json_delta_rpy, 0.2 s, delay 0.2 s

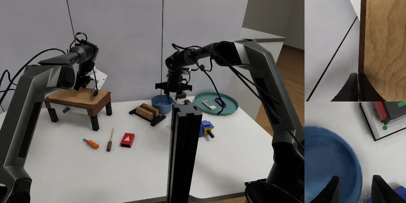R 510 -167 81, 38 -11 -92, -29 -96 -1, 29. L 596 244 140, 47 28 -84, -85 39 -35, 0. Camera -224 70 498, 85 -16 -50, -18 -98 0

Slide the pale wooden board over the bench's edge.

{"right": {"position": {"x": -21.1, "y": -7.2, "z": 19.9}, "rotation": {"roll": -0.8, "pitch": -0.2, "yaw": 3.1}, "grip": 0.43}, "left": {"position": {"x": -1.9, "y": 0.9, "z": -5.0}}}
